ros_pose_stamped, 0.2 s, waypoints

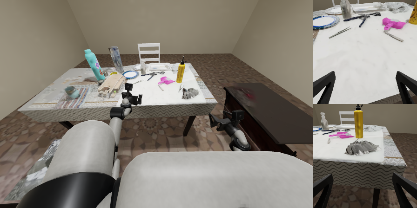R 409 -291 113, 98 18 -8, 18 -98 0, 90. L 593 216 111, 92 -23 -31, -24 -97 -1, 89. Base. Camera 66 61 557, 69 1 -72, 0 -100 -1
right_pose: {position: {x: 0.4089, y: -0.2914, z: 0.1127}, orientation: {x: -0.732, y: -0.066, z: -0.675, w: 0.059}}
right_gripper: {position: 0.0897}
left_pose: {position: {x: 0.5932, y: 0.2164, z: 0.1106}, orientation: {x: 0.802, y: -0.102, z: 0.584, w: 0.069}}
left_gripper: {position: 0.0894}
base: {forward: 0.0000, left: 0.0000, turn_left: 0.000}

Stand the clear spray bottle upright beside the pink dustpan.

right_pose: {position: {x: 0.4088, y: -0.2921, z: 0.1128}, orientation: {x: -0.736, y: -0.066, z: -0.671, w: 0.057}}
right_gripper: {position: 0.0896}
left_pose: {position: {x: 0.5933, y: 0.2164, z: 0.1100}, orientation: {x: 0.802, y: -0.102, z: 0.584, w: 0.069}}
base: {forward: 0.0100, left: 0.0007, turn_left: 0.000}
